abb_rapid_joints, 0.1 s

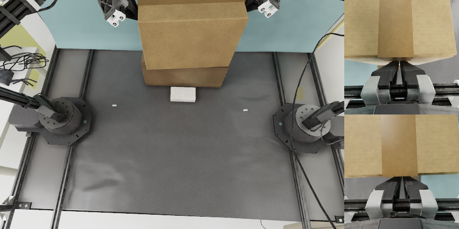R joints -50 -5 -4 28 80 -58, 265 -162 340, -4 58 -82, 100 7 0, 0. L joints 51 -14 5 -30 70 49, 232 149 338, 7 -66 -75, -100 -9 0, 0. Camera -275 28 806, 37 1 -93, 4 -100 0
T_ROB_R: MoveAbsJ [-50.4,-5.4,-3.7,27.5,79.6,-58.3], vmax, fine, tool0;
T_ROB_R: g_MoveTo 0.0;
T_ROB_L: MoveAbsJ [51.2,-14.2,5.2,-30.4,69.6,48.8], vmax, fine, tool0;
T_ROB_L: g_MoveTo 0.0;

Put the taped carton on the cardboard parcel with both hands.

T_ROB_R: MoveAbsJ [-48.5,-6.0,-2.0,30.1,77.2,-59.9], vmax, fine, tool0;
T_ROB_L: MoveAbsJ [50.6,-14.3,6.7,-33.1,67.2,50.6], vmax, fine, tool0;
